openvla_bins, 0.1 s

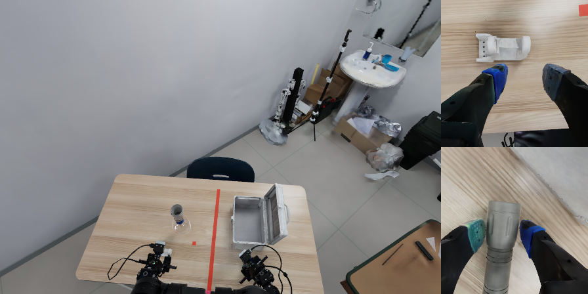R 131 569 1093, -24 18 95, 77 -55 31, 33. L -263 510 1047, 8 7 99, 99 13 -9, 35. Camera 1242, 1 -63 -78

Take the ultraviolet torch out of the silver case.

128 130 131 128 128 128 0 128 128 128 128 128 128 90
